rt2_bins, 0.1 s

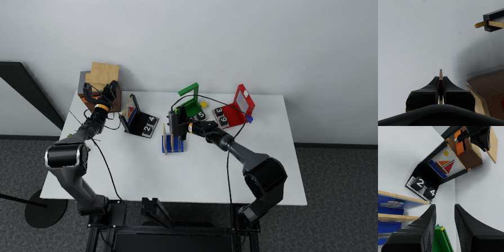R 351 37 202, 46 74 -50, 68 7 73, 26. L 506 298 240, 99 -15 -5, 0 30 -95, 5. Camera -98 -50 1001, 47 1 -88, 3 -100 1

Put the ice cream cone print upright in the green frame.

0 128 128 128 128 128 128 189 120 125 132 156 127 123 255
